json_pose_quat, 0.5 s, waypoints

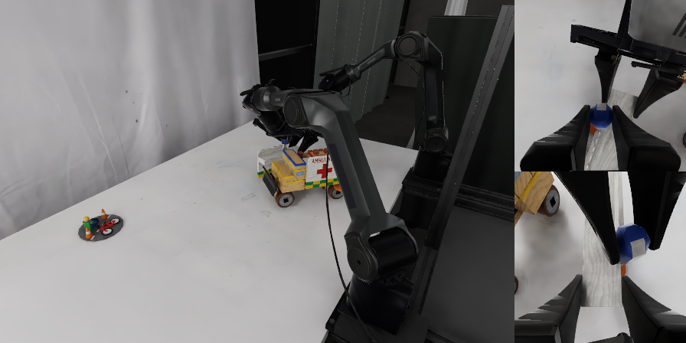R 376 -138 86, 20 58 -79, 93 -36 -3, 39. L 406 -107 124, -1 -70 -71, -100 1 0, 23. Camera -47 715 497, 50 -73 -47, -83 -56 0
{"right": {"position": [0.376, -0.138, 0.086], "rotation": [0.193, -0.784, -0.531, -0.258], "gripper": 0.039}, "left": {"position": [0.406, -0.107, 0.124], "rotation": [0.267, 0.650, -0.659, 0.267], "gripper": 0.023}}

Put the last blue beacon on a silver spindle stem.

{"right": {"gripper": 0.000}, "left": {"position": [0.405, -0.109, 0.120], "rotation": [0.264, 0.649, -0.663, 0.264], "gripper": 0.000}}
